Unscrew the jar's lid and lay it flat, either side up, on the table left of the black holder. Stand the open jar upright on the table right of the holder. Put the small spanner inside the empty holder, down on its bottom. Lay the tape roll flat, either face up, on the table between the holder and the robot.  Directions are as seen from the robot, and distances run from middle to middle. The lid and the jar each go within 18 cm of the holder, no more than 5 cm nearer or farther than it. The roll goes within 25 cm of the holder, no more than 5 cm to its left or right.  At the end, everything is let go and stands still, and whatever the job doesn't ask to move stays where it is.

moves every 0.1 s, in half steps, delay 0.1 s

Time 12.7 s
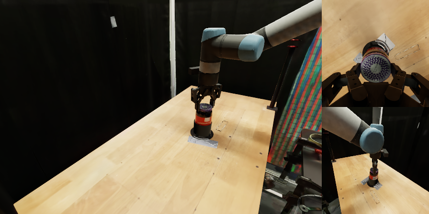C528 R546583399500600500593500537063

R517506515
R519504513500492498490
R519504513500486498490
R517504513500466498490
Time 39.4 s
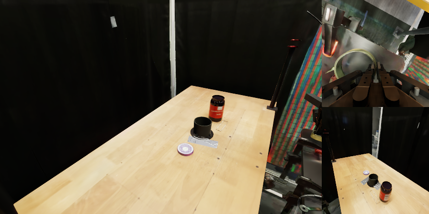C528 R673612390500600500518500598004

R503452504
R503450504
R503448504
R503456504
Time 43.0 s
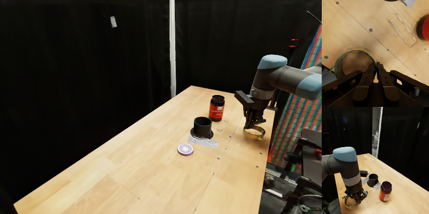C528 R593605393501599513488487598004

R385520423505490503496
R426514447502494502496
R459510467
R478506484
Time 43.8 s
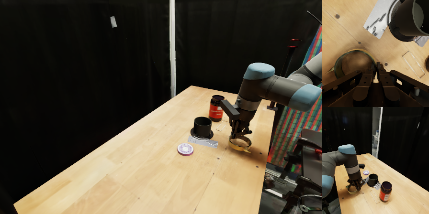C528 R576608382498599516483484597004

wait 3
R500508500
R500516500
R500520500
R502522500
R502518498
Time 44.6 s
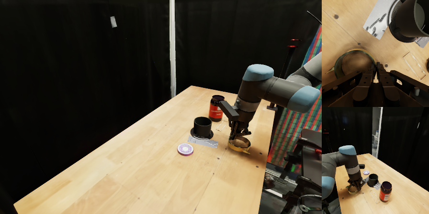C528 R576609382498599516483484597004

R504516497
R504512497500500500523
R504508497500500500523
R504506497500500500523
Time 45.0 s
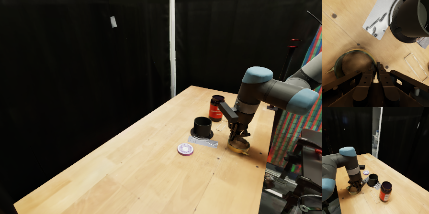C528 R575611383498599516483484597004

R504502497498500500523
R504490497498500500517
R504478497
R504466497
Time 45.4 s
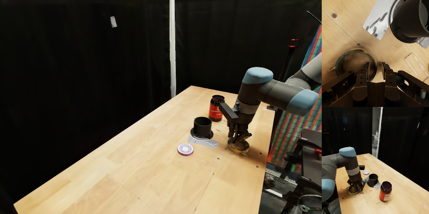C528 R576612382498599516483484597027

R502456500
R500450500
R500454502
R498452502
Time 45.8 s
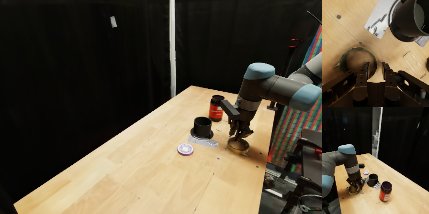C528 R576608382498599515483485597027

R498452502
R499448504
R499446504
R499446504
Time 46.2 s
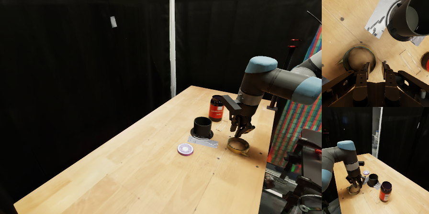C528 R576603382498599515483485597027

R499452504
R498464502
R498474502
R498484502
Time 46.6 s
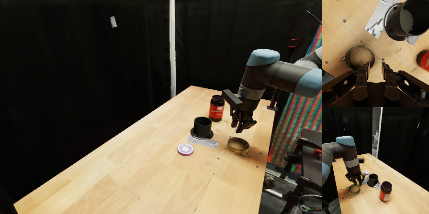C528 R576597382498599515483485597027

R499488504
R497492505
R497492505
R496494503
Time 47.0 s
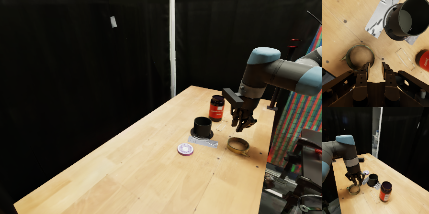C528 R576596382498599515483485597027

R498496502
hold
hold
hold
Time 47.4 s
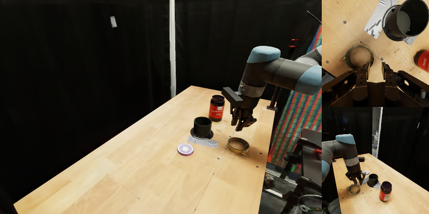C528 R576596382497599515483485597027

hold
R500504492
R500512469495504497500
R500522437489510494500
R502534398482518489500
R508546358476526482500
R520554323473534477500
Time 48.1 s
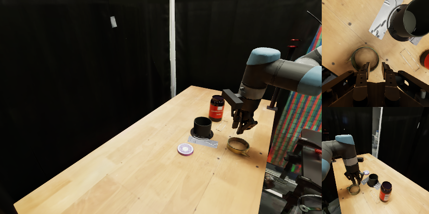C528 R575597377500599512487488598027

R533558298471540469500
R550558280472544463500
R567554274477546458500
R582548278482546453500
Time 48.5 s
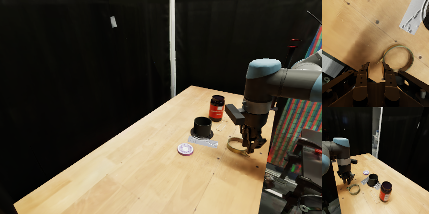C528 R578603354511599500502500600027

R593540290488544449500
R599532311492540451500
R596524336497534454500
R586518369500528459500
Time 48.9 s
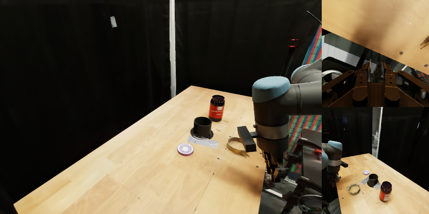C528 R586607332527596490519505598027

R568512403502520469500
R549508437502514479500
R531506461502508487500
R520506478500504492500
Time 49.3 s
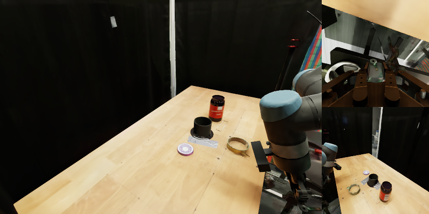C528 R595609317540591487531501595027

R512504487
R509504492
R507504495
R505504495
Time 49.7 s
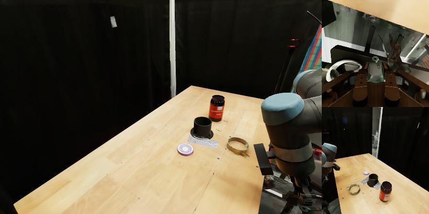C528 R597609315542590486532500595027

R504502497
hold
hold
hold
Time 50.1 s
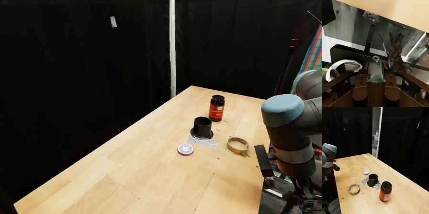C528 R597610315542589486532500595027

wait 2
R506510499
R512520498
R515530495
R517536495
R514530497
R514528497
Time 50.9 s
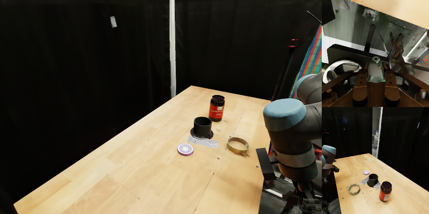C528 R599613314542589486532500595027

R512526498
R510524498
R508520498
R506516499
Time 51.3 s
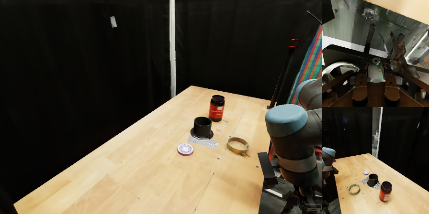C528 R601616314542589486532500595027

R504512501
R502508502
R502504502
R500502502500500502492
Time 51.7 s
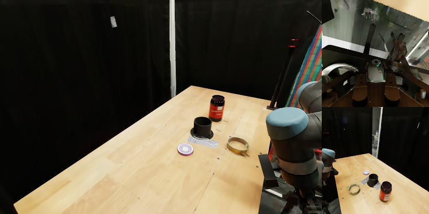C528 R601617313542589486532500595027

R500502502500500502492
R498500502500500502492
hold
R498498502500500500477
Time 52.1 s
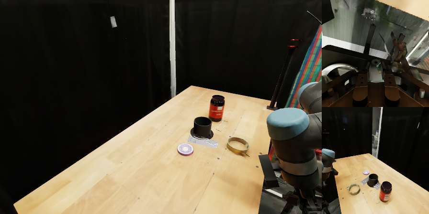C528 R602618313542590486532500595023

R500492498500500500481
R498492498500500500481
R496490499500500500481
R490480500500500500482
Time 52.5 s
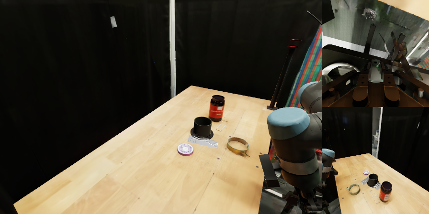C528 R602617313542590486532500595019

R484472503500500500482
R480462504500500500482
R478458504
R476454505
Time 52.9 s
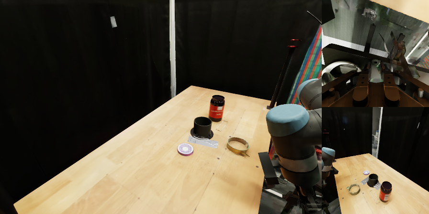C528 R601615314542589486532500595019

R478460504
R484470503
R488480500
R492488500
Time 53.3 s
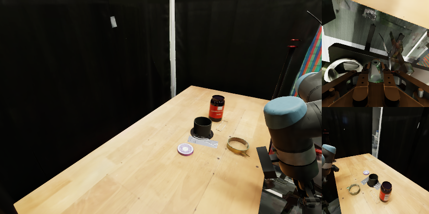C528 R599610314542589486532500595019

R494492499
R496494499
R496496499
R496496499
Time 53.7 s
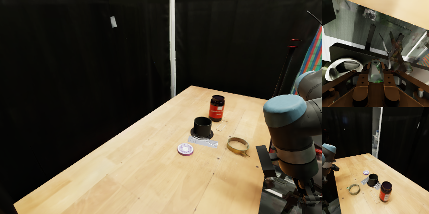C528 R598610314542589486532500595019

R496498499
hold
hold
hold
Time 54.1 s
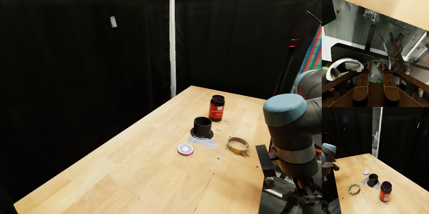C528 R598609314542590486532500595019

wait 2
R467496527504506507490
R382482603509518525490
R279456722518532549490
R295458710518530547490
R339464675514524538490
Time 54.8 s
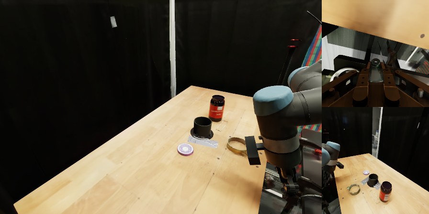C528 R590608320536592486535500594019

R314440762524532548490
R362450709520524537490
R393460670516520529490
R374432760524528540490
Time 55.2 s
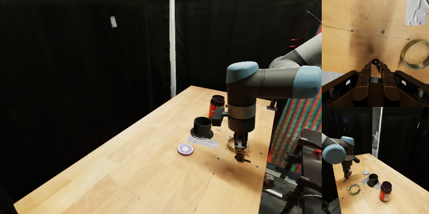C528 R564601350514599492548501588019

R407446708520522531490
R396420786528528539490
R427436727522522530490
R443438715522520528490
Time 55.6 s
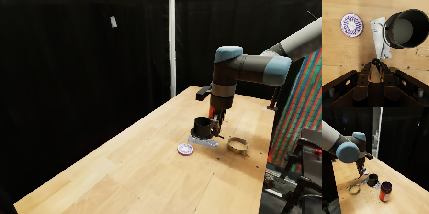C528 R551594376499600500556501583019

R465458650516514519490
R481472598511510512490
R491486557505506507490
R498494531
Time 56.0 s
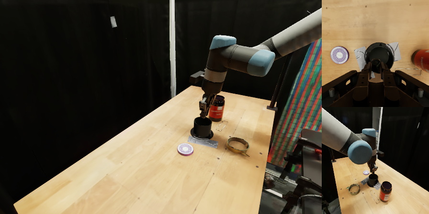C528 R545588396490599508561500579019

R499498516
R502500510
R501502506
R501502504
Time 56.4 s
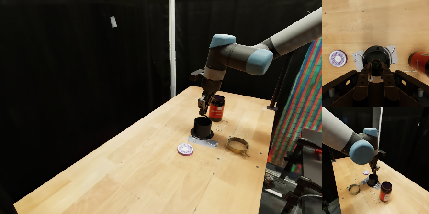C528 R545587399489599508562500578019

hold
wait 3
R500512498
R500524498
R500536498
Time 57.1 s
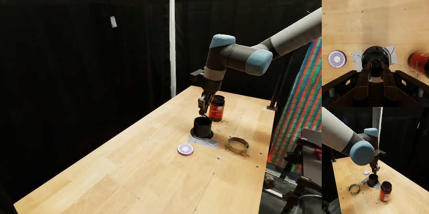C528 R545588400489599508562500578019

R501544496
R501544496
R503546495
R503548495
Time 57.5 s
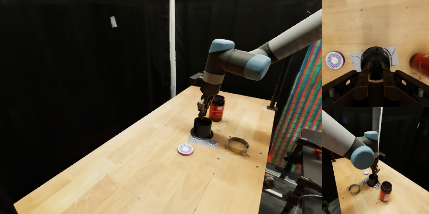C528 R545592400489599509562500578019

R503550495
R503552495
R501548496
R501540496
